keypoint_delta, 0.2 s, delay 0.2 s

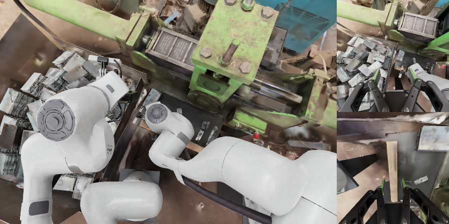R -35 922 143, 0 100 0, 41 0 91, 51. L -170 608 230, 5 87 49, 99 0 -11, 88. Camera 996, 0 97 25, 100 0 0

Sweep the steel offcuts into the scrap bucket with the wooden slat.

R497538501500500496504499504
